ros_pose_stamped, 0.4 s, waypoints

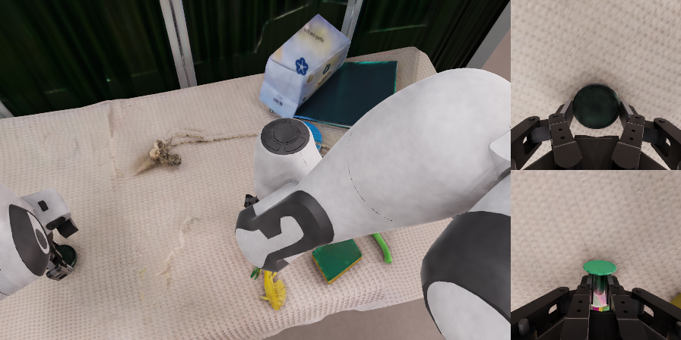R 402 -97 34, 0 0 -100, -36 -93 0, 13. L 416 353 28, 0 0 -100, -90 -44 0, 54. Camera 108 12 851, 45 -10 -89, -22 -98 0
right_pose: {position: {x: 0.4016, y: -0.0967, z: 0.0342}, orientation: {x: 0.983, y: -0.185, z: 0.002, w: 0.002}}
right_gripper: {position: 0.0126}
left_pose: {position: {x: 0.4164, y: 0.3528, z: 0.0282}, orientation: {x: 0.847, y: -0.531, z: -0.002, w: 0.001}}
left_gripper: {position: 0.0541}

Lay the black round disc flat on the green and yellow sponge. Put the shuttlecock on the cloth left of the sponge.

right_pose: {position: {x: 0.4029, y: -0.0965, z: 0.0522}, orientation: {x: 0.982, y: -0.187, z: 0.003, w: 0.000}}
right_gripper: {position: 0.0457}
left_pose: {position: {x: 0.4010, y: 0.2798, z: 0.0899}, orientation: {x: 0.847, y: -0.532, z: 0.001, w: -0.001}}
left_gripper: {position: 0.0139}
